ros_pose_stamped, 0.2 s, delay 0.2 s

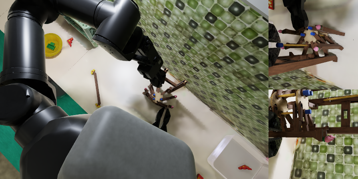R 287 -82 62, 93 32 -20, 33 -94 1, 12. L 331 31 239, 7 -53 -84, 99 14 -1, 9. Camera 160 37 851, 11 10 -99, 67 -74 0
right_pose: {position: {x: 0.2868, y: -0.0817, z: 0.0616}, orientation: {x: -0.763, y: -0.133, z: -0.624, w: 0.101}}
right_gripper: {position: 0.0116}
left_pose: {position: {x: 0.3306, y: 0.0305, z: 0.2386}, orientation: {x: 0.628, y: 0.727, z: -0.187, w: 0.207}}
left_gripper: {position: 0.0087}

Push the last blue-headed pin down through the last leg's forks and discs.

right_pose: {position: {x: 0.2889, y: -0.0740, z: 0.0612}, orientation: {x: -0.765, y: -0.129, z: -0.623, w: 0.100}}
right_gripper: {position: 0.0000}
left_pose: {position: {x: 0.3306, y: 0.0305, z: 0.2386}, orientation: {x: 0.628, y: 0.727, z: -0.186, w: 0.207}}
left_gripper: {position: 0.0000}
